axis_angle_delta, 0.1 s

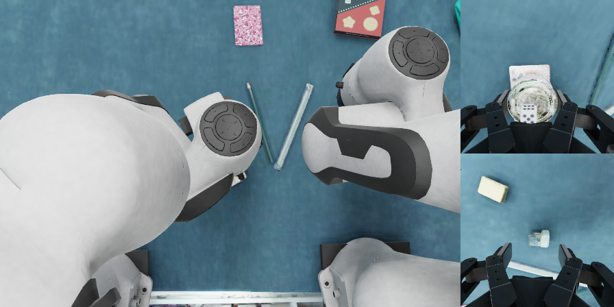R 305 -205 67, 1 -1 -100, -98 18 -2, 62. L 222 15 30, 0 -1 -100, 44 -90 1, 56. Camera 122 37 869, 14 -4 -99, -3 -100 4

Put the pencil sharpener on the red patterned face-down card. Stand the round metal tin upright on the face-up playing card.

right position: -0.3 -0.2 -3.3; rotation: 0.26 0.52 -0.81 1.7; gripper: 6.2
left position: 0.0 0.2 0.1; rotation: 0.76 -0.48 -0.44 0.3; gripper: 1.6
